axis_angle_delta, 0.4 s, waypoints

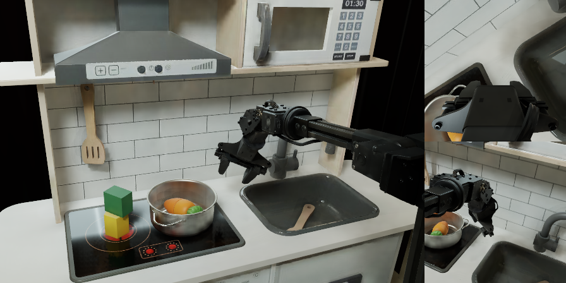R 393 -4 76, 51 3 -86, -49 -81 -33, 36. Camera -184 328 418, 83 -40 -39, -42 -90 4

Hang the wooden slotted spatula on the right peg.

position: 3.0 12.8 5.1; rotation: -0.59 -0.74 0.33 27.5; gripper: 3.7
